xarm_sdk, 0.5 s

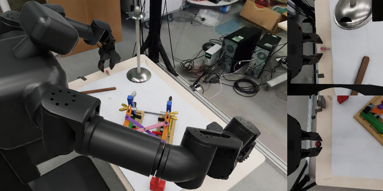R 508 -390 36, 0 0 -100, 100 1 0, 29. L 456 524 8, 3 26 -97, -100 8 -1, 47. Camera -52 -630 977, 40 59 -70, 83 -56 0
right.set_servo_cartesian([507.6, -390.5, 35.6, -179.9, -0.1, 90.3])
right.set_gripper_position(228)
left.set_servo_cartesian([455.9, 523.6, 7.5, -179.7, 15.1, -94.3])
left.set_gripper_position(372)

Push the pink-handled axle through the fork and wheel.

right.set_servo_cartesian([507.6, -390.4, 35.7, -179.9, 0.0, 90.3])
right.set_gripper_position(0)
left.set_servo_cartesian([454.1, 523.9, -2.3, -180.0, 14.7, -93.9])
left.set_gripper_position(22)
